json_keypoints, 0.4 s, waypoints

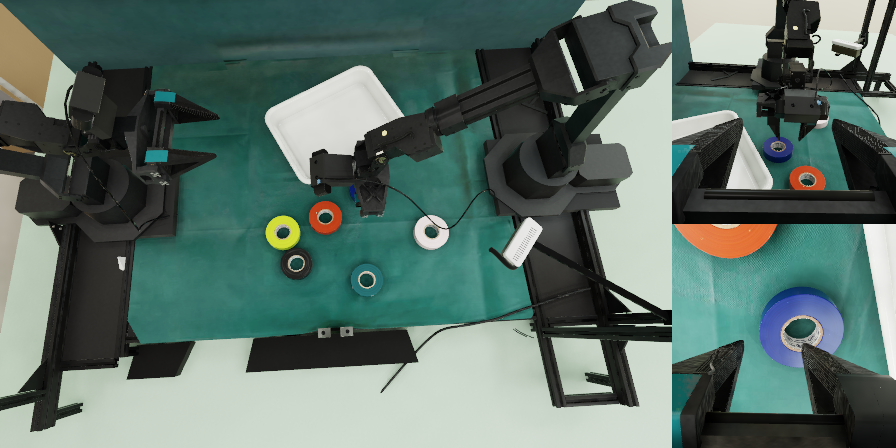R -32 -87 59, 0 3 -100, 100 1 0, 43. L -5 184 287, -2 -100 -2, -100 2 6, 67. Camera -315 -11 807, 28 -1 -96, -6 -100 -1
{"right": {"points": [-31.5, -90.5, 179.3, -63.0, -87.6, 59.4, -0.3, -87.2, 59.3]}, "left": {"points": [-2.5, 303.5, 289.5, -48.4, 184.4, 289.2, 38.6, 182.8, 284.2]}}

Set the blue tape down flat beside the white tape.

{"right": {"points": [-31.6, -86.6, 139.7, -62.5, -89.8, 19.7, -0.6, -89.3, 19.7]}, "left": {"points": [-2.5, 303.5, 289.5, -48.5, 184.4, 289.2, 38.6, 182.8, 284.3]}}
